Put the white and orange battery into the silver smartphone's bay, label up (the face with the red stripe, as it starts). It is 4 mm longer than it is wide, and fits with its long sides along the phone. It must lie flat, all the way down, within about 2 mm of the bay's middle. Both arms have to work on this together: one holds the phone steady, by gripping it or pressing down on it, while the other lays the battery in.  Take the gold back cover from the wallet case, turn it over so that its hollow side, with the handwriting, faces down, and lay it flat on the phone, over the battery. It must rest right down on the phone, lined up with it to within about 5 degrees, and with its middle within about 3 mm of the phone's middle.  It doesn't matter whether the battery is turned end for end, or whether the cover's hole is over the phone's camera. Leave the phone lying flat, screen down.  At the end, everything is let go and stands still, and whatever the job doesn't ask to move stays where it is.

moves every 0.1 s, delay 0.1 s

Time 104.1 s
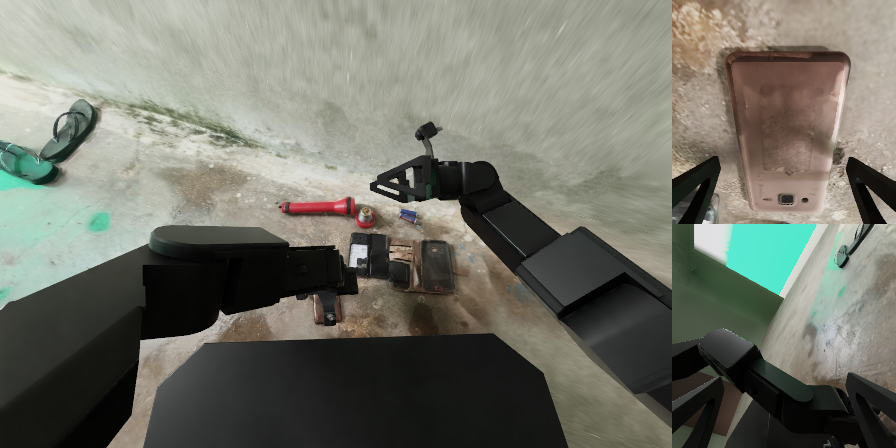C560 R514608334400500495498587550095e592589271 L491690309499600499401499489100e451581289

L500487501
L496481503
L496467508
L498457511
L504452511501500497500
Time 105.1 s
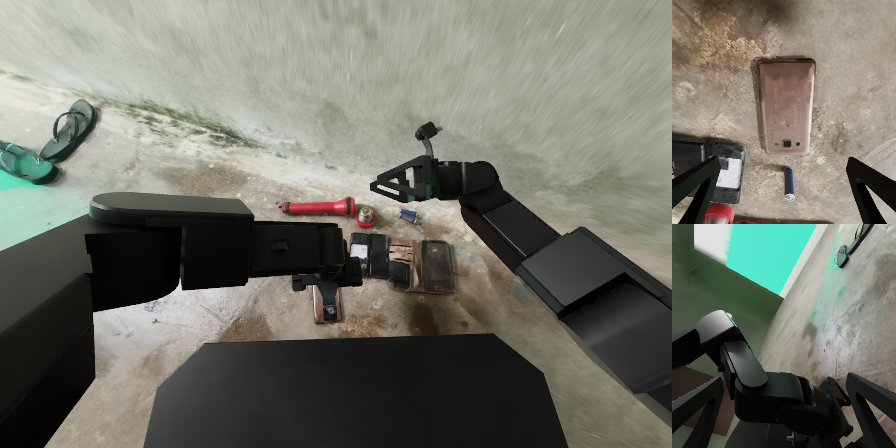C560 R514608334400500495498587550095e592589271 L492669307498600499400498491100e440572295

L497498506
L496498506
L497498506
L497498505
L498498505
L499498504
L498499505
L499499505
L498499505
L498499505
L498499505
L498499505
L498499505
L498499504
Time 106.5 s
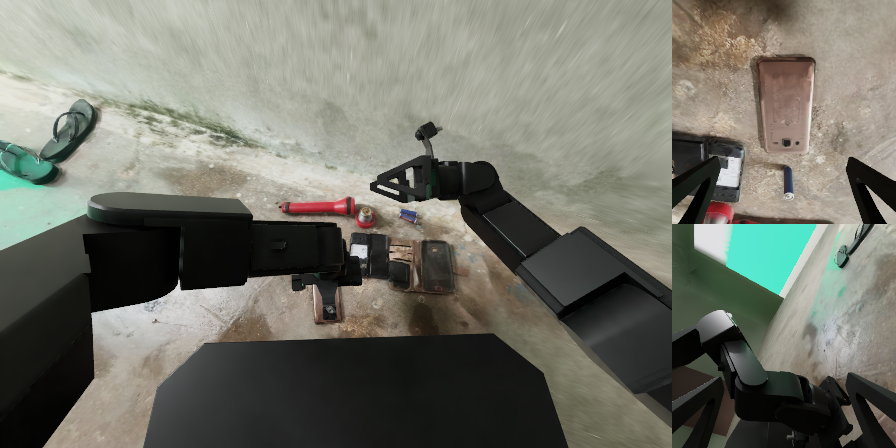C560 R514608334400500495498587550095e592589271 L492668308499600499400499490100e439572295

L498499503
L498499503
L499500503
L500499503
L500499502
L500499502
L500499503
L500499502
L500499503
L500499503
L500499503
L500499503
L500499502
hold
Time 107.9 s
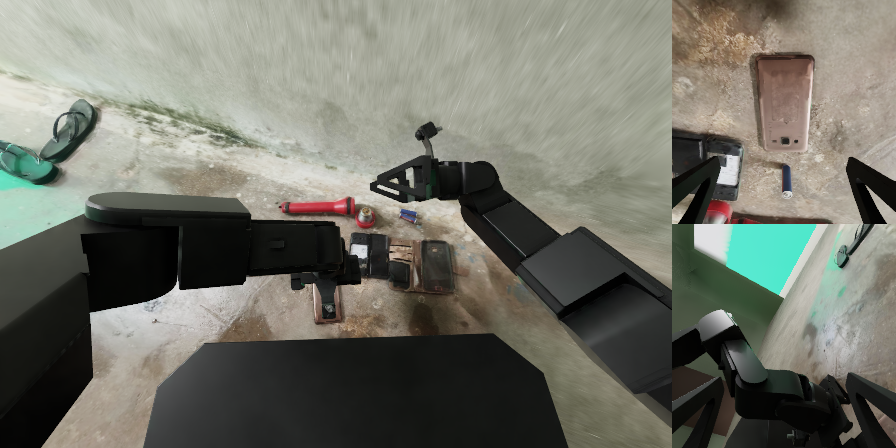C560 R514608334400500495498587550095e592589271 L491668308499600499401499490100e439572295

hold
hold
hold
